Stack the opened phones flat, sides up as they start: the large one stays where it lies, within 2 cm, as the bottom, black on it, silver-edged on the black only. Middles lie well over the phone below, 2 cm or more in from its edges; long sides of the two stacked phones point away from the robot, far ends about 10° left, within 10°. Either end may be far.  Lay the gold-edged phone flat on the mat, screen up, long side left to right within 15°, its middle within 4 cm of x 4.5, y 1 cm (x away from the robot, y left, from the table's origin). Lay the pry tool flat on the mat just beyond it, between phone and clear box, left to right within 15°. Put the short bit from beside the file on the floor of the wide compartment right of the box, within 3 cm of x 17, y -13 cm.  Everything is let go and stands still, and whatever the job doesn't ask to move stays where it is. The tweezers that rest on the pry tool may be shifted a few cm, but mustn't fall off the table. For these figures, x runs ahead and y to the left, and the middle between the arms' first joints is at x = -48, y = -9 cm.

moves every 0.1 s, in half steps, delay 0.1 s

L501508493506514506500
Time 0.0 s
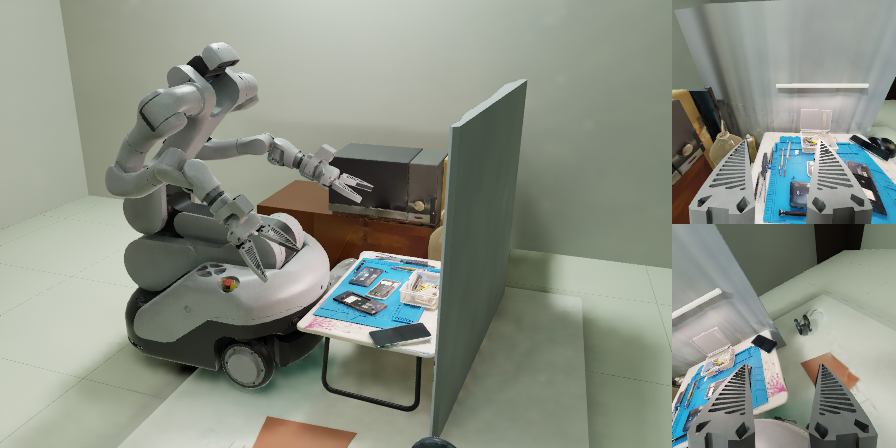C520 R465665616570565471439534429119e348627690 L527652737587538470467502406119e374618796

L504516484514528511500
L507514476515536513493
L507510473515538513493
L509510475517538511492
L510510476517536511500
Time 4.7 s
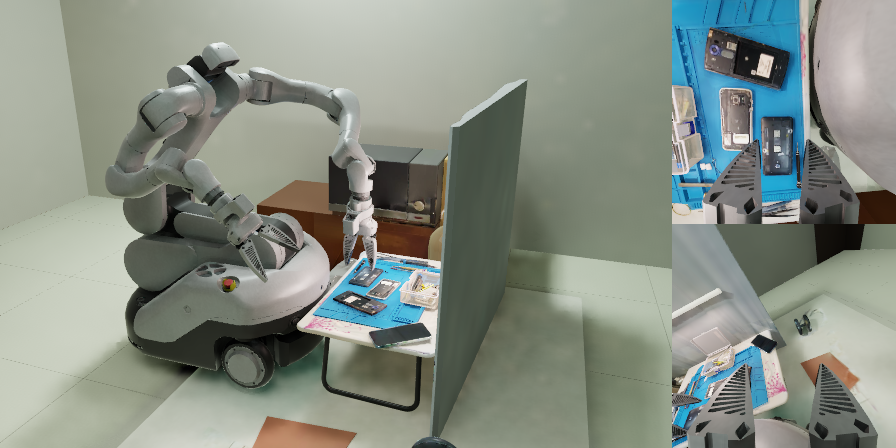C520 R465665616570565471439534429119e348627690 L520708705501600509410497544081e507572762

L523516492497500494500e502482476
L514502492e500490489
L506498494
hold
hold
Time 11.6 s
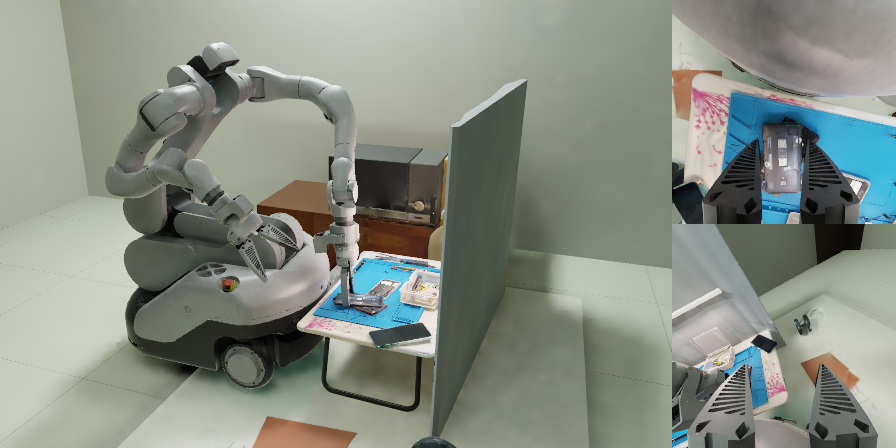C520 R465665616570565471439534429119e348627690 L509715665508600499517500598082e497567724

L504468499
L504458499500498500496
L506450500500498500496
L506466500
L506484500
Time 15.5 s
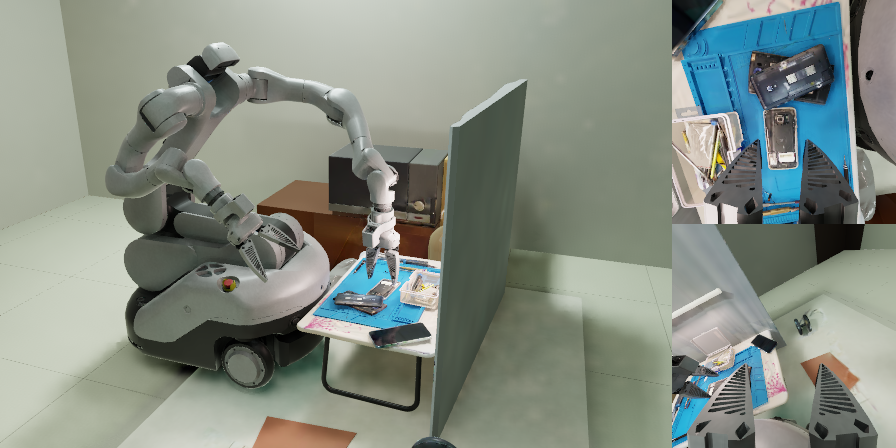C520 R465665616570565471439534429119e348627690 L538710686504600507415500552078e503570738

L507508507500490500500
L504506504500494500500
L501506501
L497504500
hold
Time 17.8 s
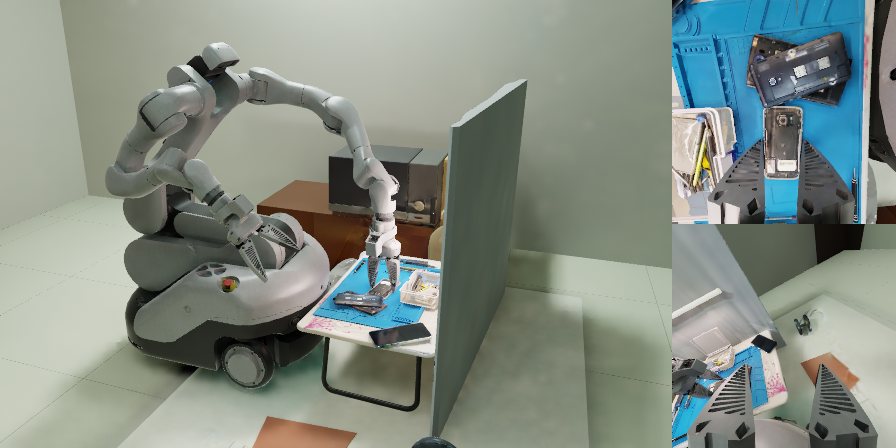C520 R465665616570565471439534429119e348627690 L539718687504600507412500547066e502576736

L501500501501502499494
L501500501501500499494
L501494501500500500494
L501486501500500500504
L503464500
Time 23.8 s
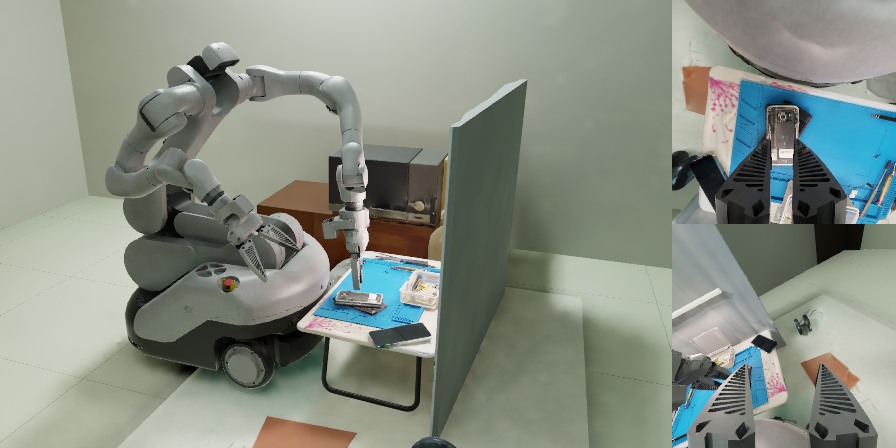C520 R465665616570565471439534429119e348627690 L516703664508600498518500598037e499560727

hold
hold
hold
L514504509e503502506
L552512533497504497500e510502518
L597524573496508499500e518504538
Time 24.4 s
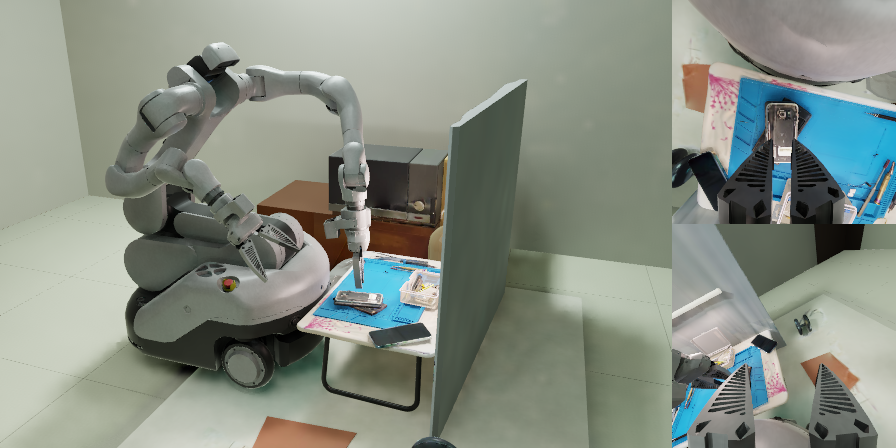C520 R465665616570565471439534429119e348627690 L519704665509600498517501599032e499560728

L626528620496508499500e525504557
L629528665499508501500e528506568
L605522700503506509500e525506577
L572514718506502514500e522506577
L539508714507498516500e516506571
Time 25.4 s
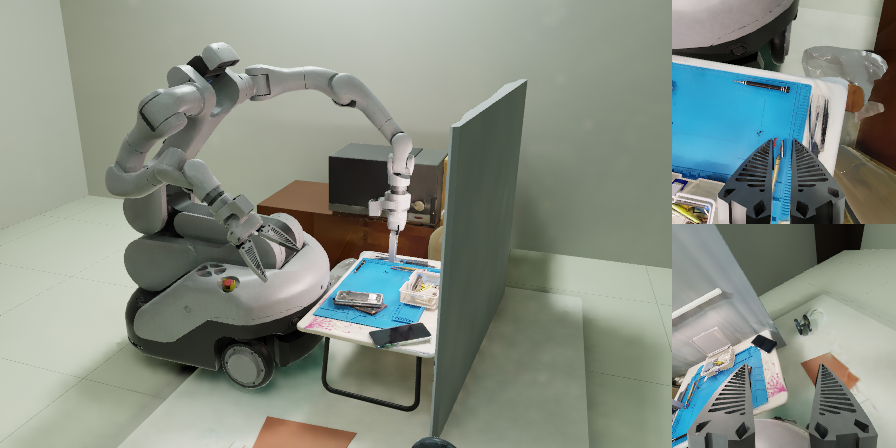C520 R465665616570565471439534429119e348627690 L548711732497600500522501598032e507562752

L497500503
L496502504
L496502504
L497502503
hold
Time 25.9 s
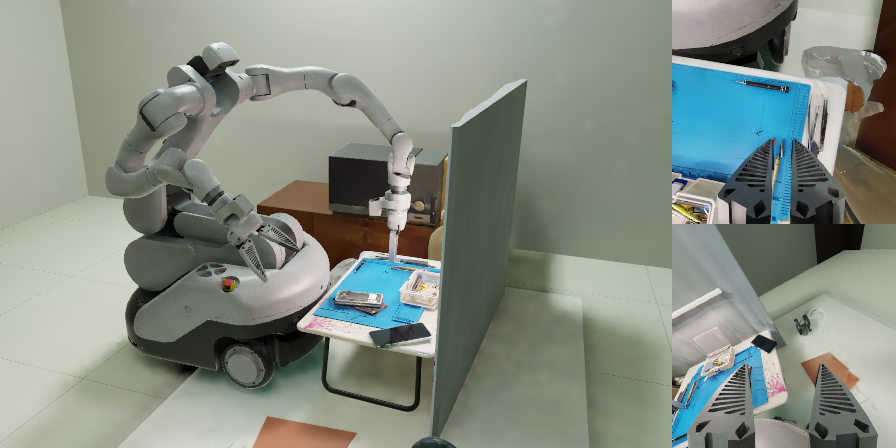C520 R465665616570565471439534429119e348627690 L549711733497600500522501598032e507562752

hold
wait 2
L499512499500500500495
L500522497501500499495
L500528497501500499492
L503528497499500499492
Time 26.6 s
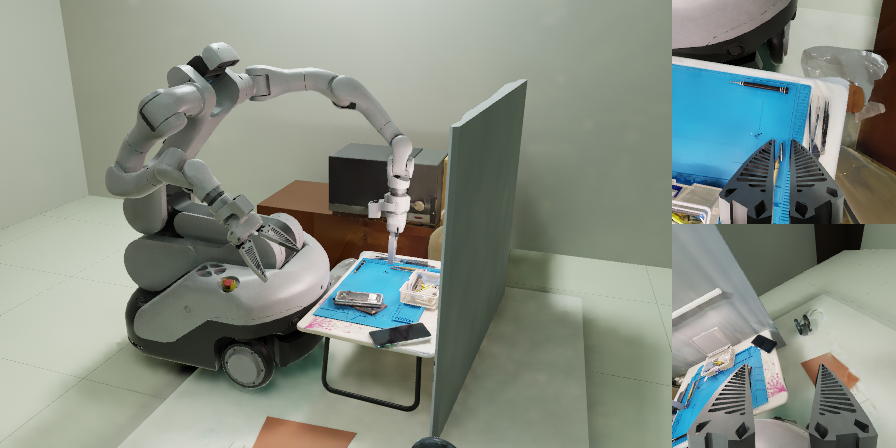C520 R465665616570565471439534429119e348627690 L548714733497600501523500597026e507564751

L503520497499500499492
L503512497500498500493
L506506494499498499492
L500504494500500500494
L500504494
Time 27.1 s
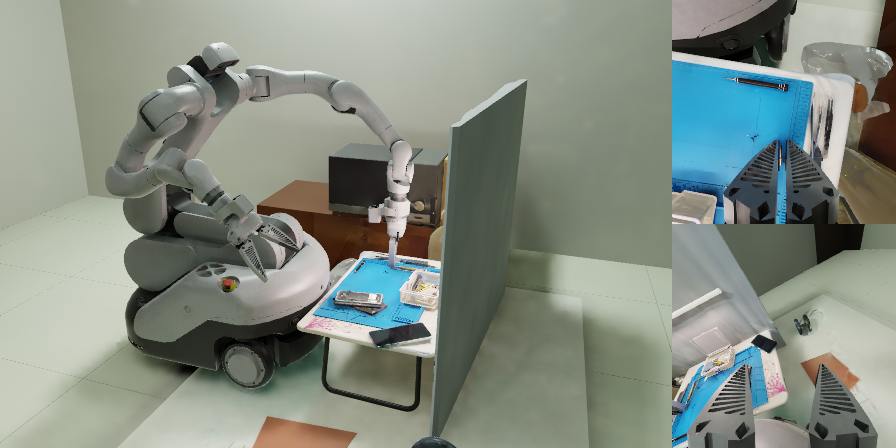C520 R465665616570565471439534429119e348627690 L548717733497600501523500597010e506568750

L500508492
L500508492497498500495
L500508492497498500495
L499506487
L499506487
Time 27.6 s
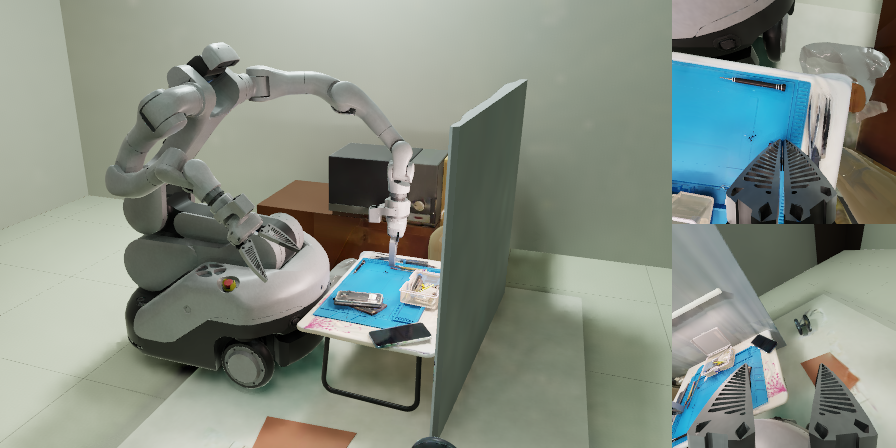C520 R465665616570565471439534429119e348627690 L548717734497600502523499597002e506569750

L499506487
L499506487
L499500487
L499492487
L499464487
L504438490
L511452494
L510480496
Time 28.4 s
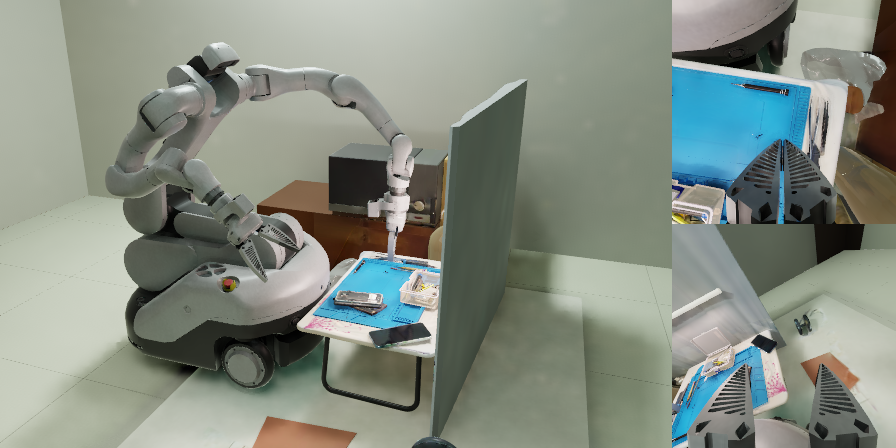C520 R465665616570565471439534429119e348627690 L547711733496600501523500597002e507563752

L504496499
hold
hold
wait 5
L493494470496490499500
L488490442492478497500
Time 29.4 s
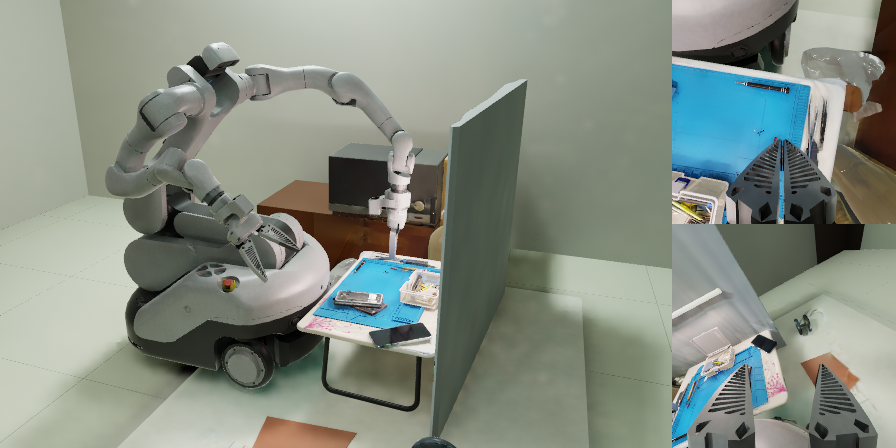C520 R465665616570565471439534429119e348627690 L548709731497600500521501598002e507561753

L489486432490476496500
L491486433490476496500
L489484429490474496500
L489486432490476496500
L489486432490476496500
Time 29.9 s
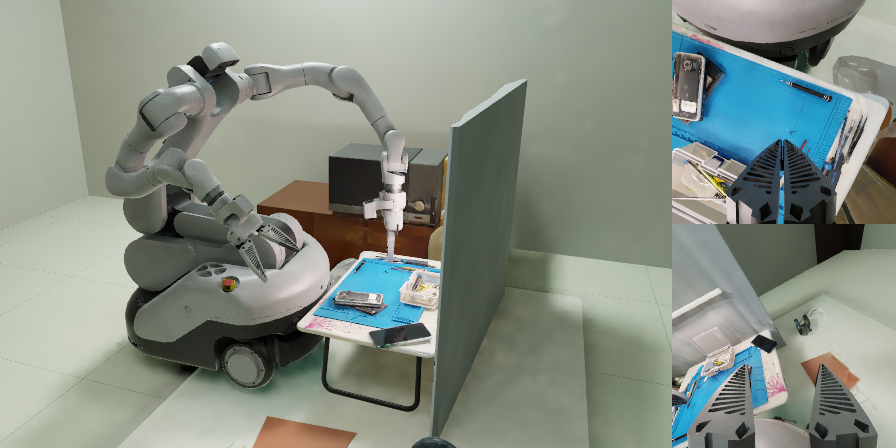C520 R465665616570565471439534429119e348627690 L545706715501600491499509600002e507556755

L488486431490474496500
L489486432490476496500
L489486432490476496500
L488486431490474496500
L488488433492476497500
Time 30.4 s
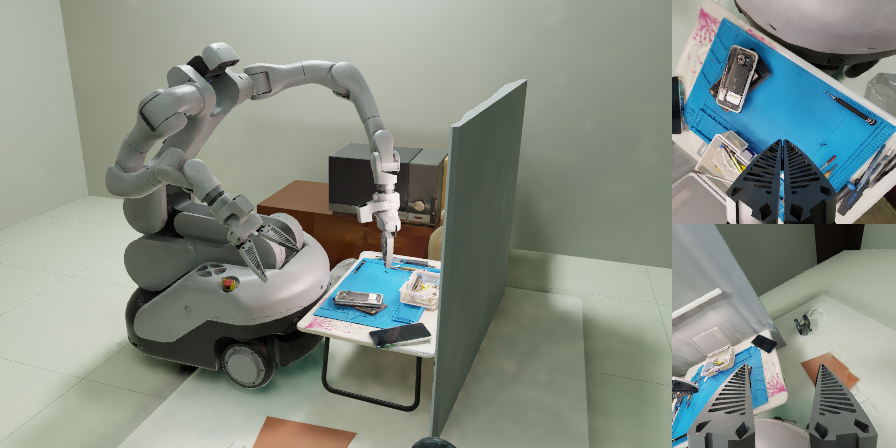C520 R465665616570565471439534429119e348627690 L542703697507598483477518596002e506553756

L486488432490476496500
L485490428490472496500
L485494436492476497500
L488496436490476496500
L488496431487470496500
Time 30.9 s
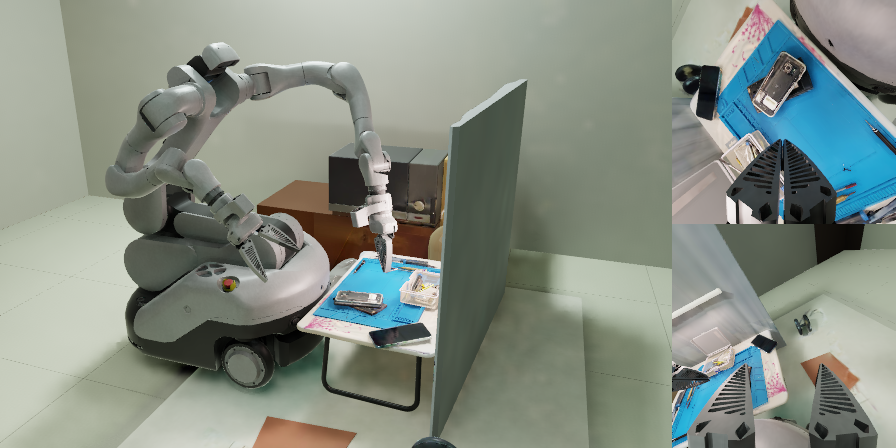C520 R465665616570565471439534429119e348627690 L540700681515596478456526586002e506552752

L489498449492478497500
L490502450492476497500
L492500435487468496500
L493508428490474496500
L496514431494482497500
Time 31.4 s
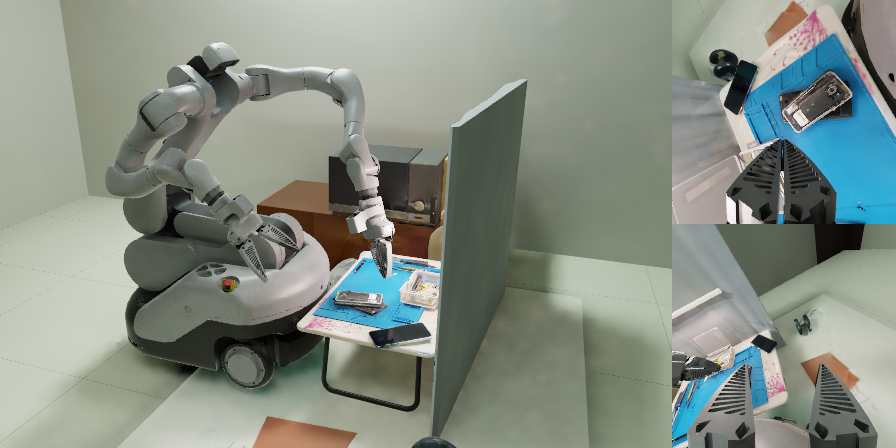C520 R465665616570565471439534429119e348627690 L539698665524593473437536569001e506557747

L500512438496488499500
L513522445496492499500
L529532444496492499500
L530538439496494499500
L514528455
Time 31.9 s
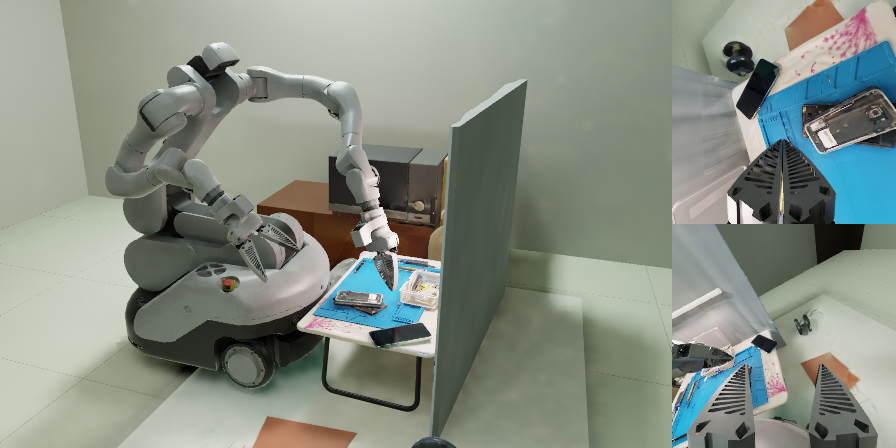C520 R465665616570565471439534429119e348627690 L544702651529592473431540561000e503565736

L517532463497498500500
L500500500500500500500
L500500500500500500500
L511496497
L507502493
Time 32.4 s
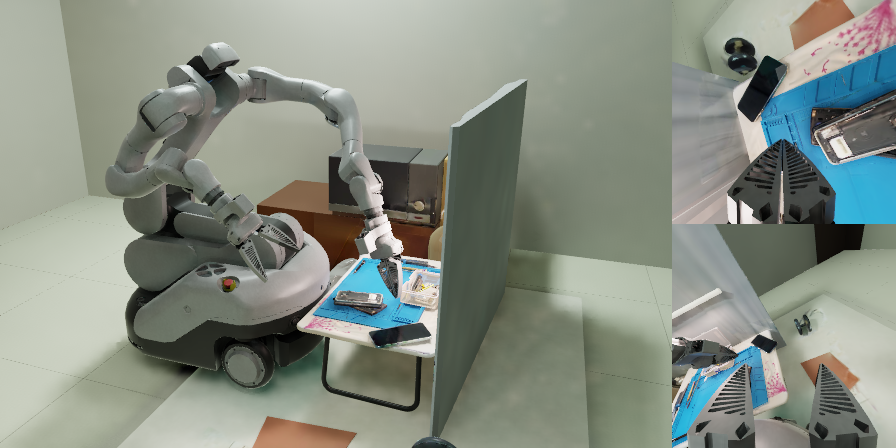C520 R465665616570565471439534429119e348627690 L546705648529592473430540559000e501569732

L494502491
L496500493
L497500491
L497500491
L499500496
hold
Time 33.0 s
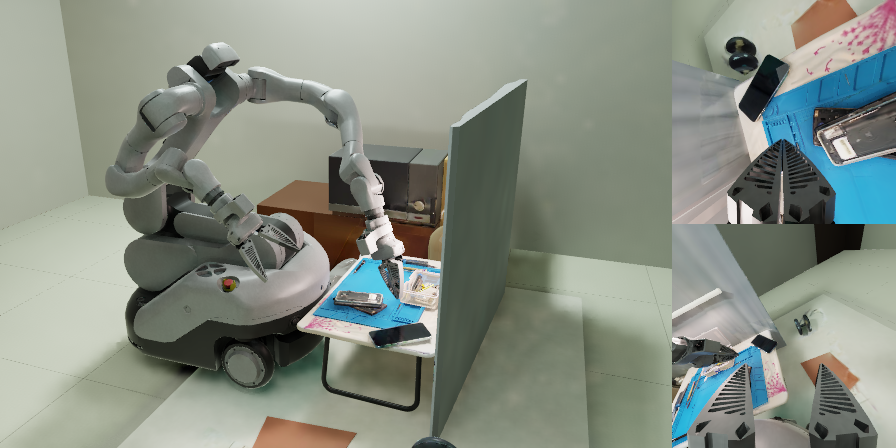C520 R465665616570565471439534429119e348627690 L547706647530592473430540559000e501569732

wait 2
L496472521500516500523
L493446544500532500523
L507450552499528499523
L512470541499516499511
L508488534500510500506
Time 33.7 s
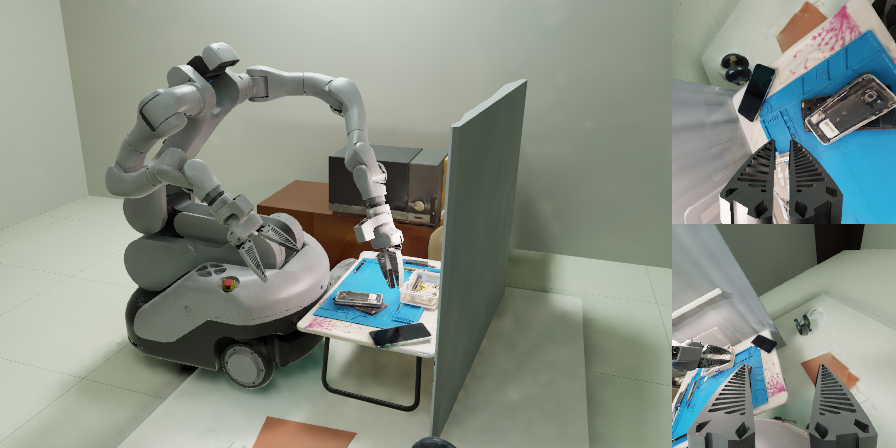C520 R465665616570565471439534429119e348627690 L545699654525592468441540570027e504562741

L507492527500510500500
L505494523500508500500
L504494518500506500500
L503496517
L504496516500504500500
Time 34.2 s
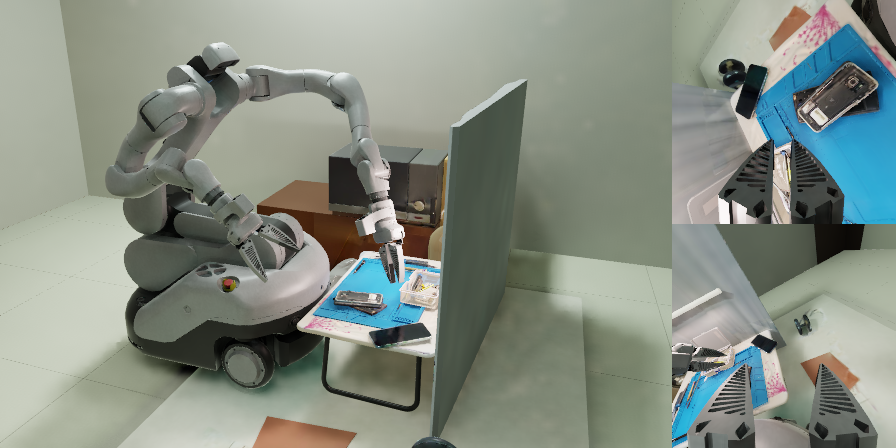C520 R465665616570565471439534429119e348627690 L546698659522591466446541574030e506559746

L504496513
L504496513501504499500
L503496514501504499500
L501498510
L501498504
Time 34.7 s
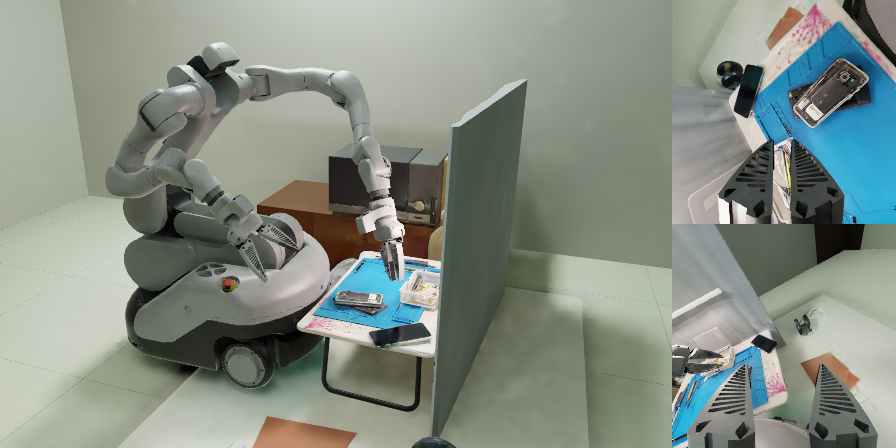C520 R465665616570565471439534429119e348627690 L546697662521591466449541576030e506558749

hold
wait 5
L506500500500502500500e500500503
L520494500499506496500e501502507
L538488499496512490500e503504514
L552486502494518486500e503508520
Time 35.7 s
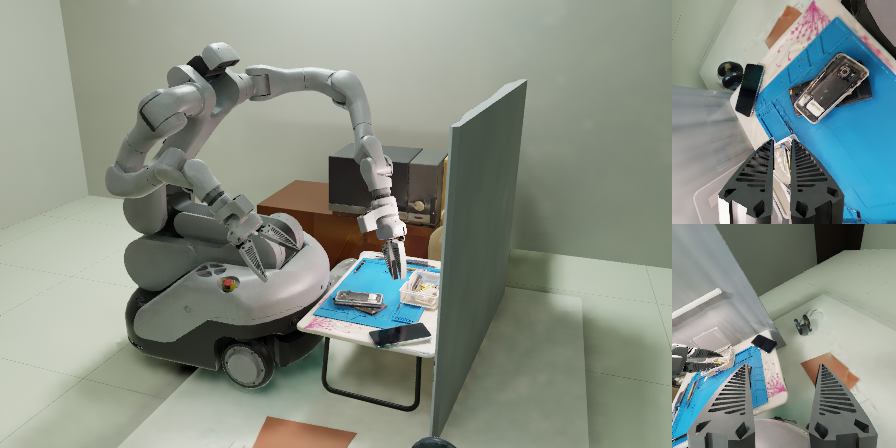C520 R465665616570565471439534429119e348627690 L549696662522591464453542577030e506558750

L561486510496524484500e504510524
L566490527500528483500e504512530
L568496549504530482500e504512533
L563506573510532482500e503512537
L557518598516532482500e503514540
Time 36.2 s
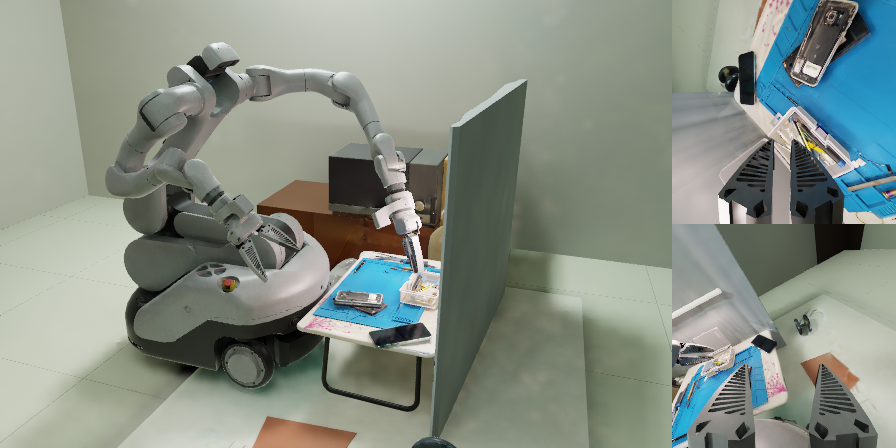C520 R465665616570565471439534429119e348627690 L563693667527587459477547585030e507560755

L551530623521532485500e501514541
L544538647528530489500e500514540
L534542669533526493500e500514537
L526542680535522496500e498512535
L518540684535518499500e498512533
